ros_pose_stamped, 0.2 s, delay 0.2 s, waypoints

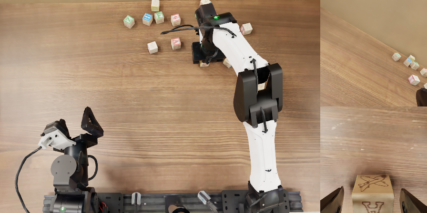R 487 -131 22, 9 -1 -100, 5 -100 1, 54. L 238 273 169, 98 15 -16, 20 -87 45, 91. Camera 29 33 893, 31 0 -95, -2 -100 -1
right_pose: {position: {x: 0.4865, y: -0.1309, z: 0.0215}, orientation: {x: 0.999, y: 0.025, z: 0.043, w: 0.004}}
right_gripper: {position: 0.0535}
left_pose: {position: {x: 0.2379, y: 0.2727, z: 0.1692}, orientation: {x: 0.723, y: 0.235, z: 0.641, w: 0.105}}
left_gripper: {position: 0.0909}

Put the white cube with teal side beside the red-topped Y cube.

right_pose: {position: {x: 0.4846, y: -0.1301, z: 0.0192}, orientation: {x: 0.999, y: 0.027, z: 0.041, w: 0.002}}
right_gripper: {position: 0.0539}
left_pose: {position: {x: 0.2379, y: 0.2727, z: 0.1697}, orientation: {x: 0.722, y: 0.235, z: 0.642, w: 0.105}}
left_gripper: {position: 0.0910}
